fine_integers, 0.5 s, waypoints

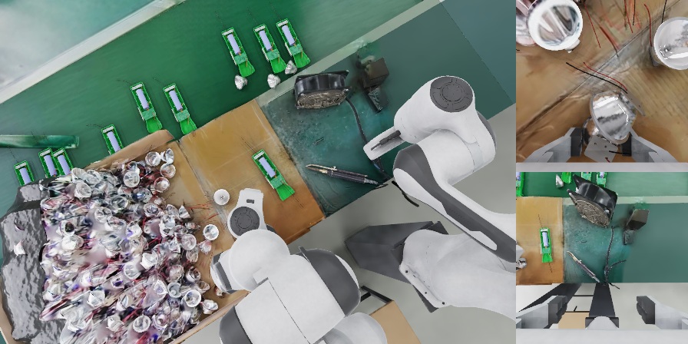R 325 -205 296, -3 0 -100, -1 -100 0, 78. L 341 204 17, 0 0 -100, 78 -63 0, 38. Camera 295 186 1248, 13 -7 -99, -51 -86 -1
32525,-20475,29635,-31374,180,422,7777,34054,20363,1714,28348,13479,-38,3794

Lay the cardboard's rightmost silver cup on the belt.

32523,-20475,29633,-31374,181,423,7775,33368,20190,5714,28433,13387,3,3288
